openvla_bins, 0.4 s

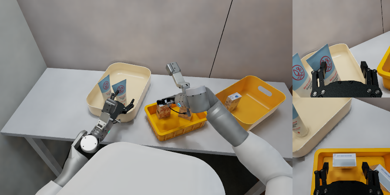R 93 8 860, -26 1 96, 93 -27 25, 72. L -96 -2 874, 44 -70 55, 87 49 -7, 72. Camera 769, 0 -69 -72

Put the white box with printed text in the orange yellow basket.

125 141 157 128 128 128 254 128 128 128 128 128 128 255
